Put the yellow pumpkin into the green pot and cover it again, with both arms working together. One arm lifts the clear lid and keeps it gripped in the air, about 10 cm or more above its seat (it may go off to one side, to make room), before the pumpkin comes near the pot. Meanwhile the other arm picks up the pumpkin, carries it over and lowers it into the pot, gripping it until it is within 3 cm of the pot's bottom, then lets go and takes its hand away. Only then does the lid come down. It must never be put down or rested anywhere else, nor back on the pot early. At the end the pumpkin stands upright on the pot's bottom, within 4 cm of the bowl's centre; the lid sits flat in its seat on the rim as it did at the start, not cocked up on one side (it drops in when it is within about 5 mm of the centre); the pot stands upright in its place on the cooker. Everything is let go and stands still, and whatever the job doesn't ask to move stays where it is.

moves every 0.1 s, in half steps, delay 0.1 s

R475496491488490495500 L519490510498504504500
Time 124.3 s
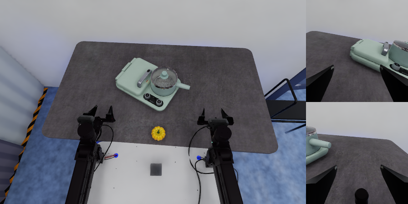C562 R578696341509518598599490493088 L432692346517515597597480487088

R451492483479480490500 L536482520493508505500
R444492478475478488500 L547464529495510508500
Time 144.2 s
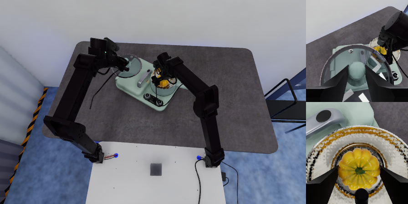C562 R513707395484594531588499548083 L466655390549564559576500436030

hold
R502502496
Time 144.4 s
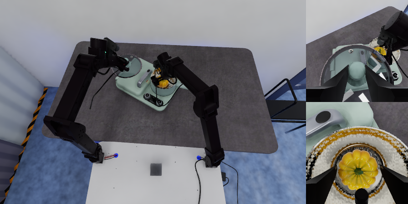C562 R513707396483593532588499548087 L466655390549564559576500436030

R505500494
R505500494
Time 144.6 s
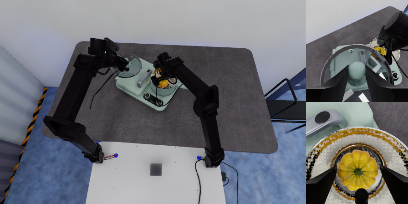C562 R513707396483593532588499548087 L466655390549564559576500436030

R503500494
R502500496
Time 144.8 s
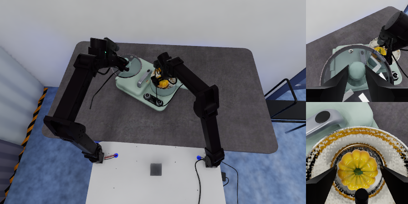C562 R513707396483593532588499548087 L466655390549564559576500436030

R502500496
hold
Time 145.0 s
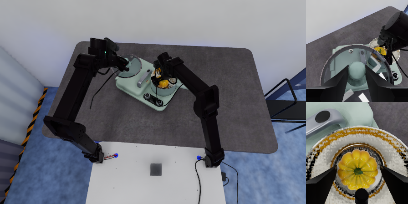C562 R513707395483593531588499548087 L466655390549564559576500436030

hold
hold
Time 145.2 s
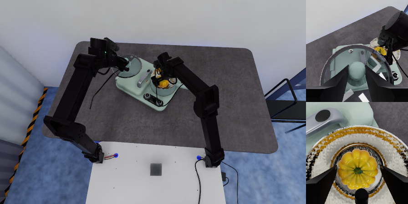C562 R513707395483594531588499548087 L466655390549564559576500436030

hold
R502476496502500500500
R505450492504500502500
